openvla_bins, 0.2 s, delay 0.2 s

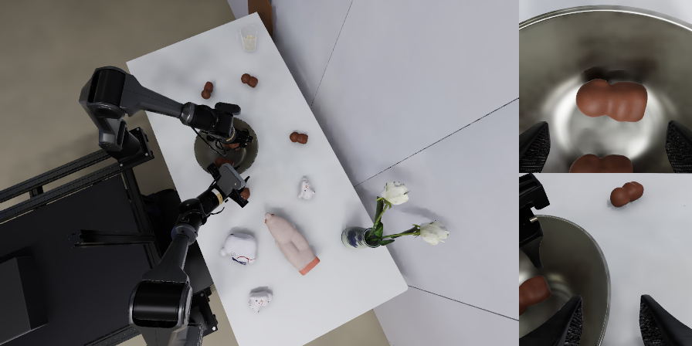R -57 4 861, 53 -46 71, 67 74 -1, 38. L -102 -115 921, -2 8 100, 98 20 1, 78. Camera 953, 0 -23 -97

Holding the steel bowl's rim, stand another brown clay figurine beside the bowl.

131 125 134 128 128 128 97 128 128 128 128 128 128 198
